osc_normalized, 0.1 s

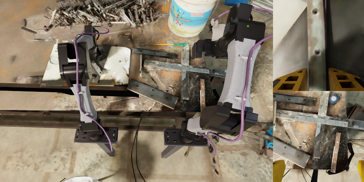R 272 -262 284, 47 2 -88, 2 -100 -1, 93. L 434 302 24, 28 22 -93, 57 -82 -3, 25. Camera -197 25 803, 48 0 -88, 3 -100 1

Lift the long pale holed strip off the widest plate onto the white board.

[0.000, 0.000, 0.000, 0.000, 0.000, 0.000, -1.00, -0.007, -0.001, 0.000, 0.000, 0.000, 0.000, 1.00]
